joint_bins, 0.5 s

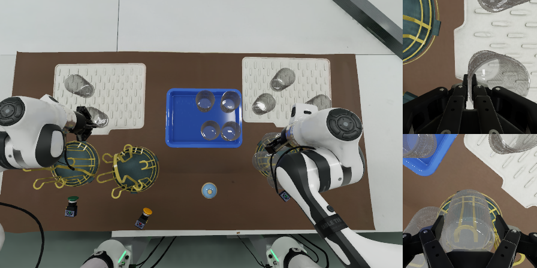R joints 17 -3 -6 -126 -1 123 -23, 508 -299 135, 0 0 -100, 59 -81 0, 80. L joints -6 6 3 -122 0 133 -90, 575 421 83, 6 0 -100, 100 2 6, 8. Camera 449 -1 856, 12 -2 -99, -1 -100 2

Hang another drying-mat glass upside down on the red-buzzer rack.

128 119 129 144 127 102 129 233 130 112 128 140 75 96 156 0
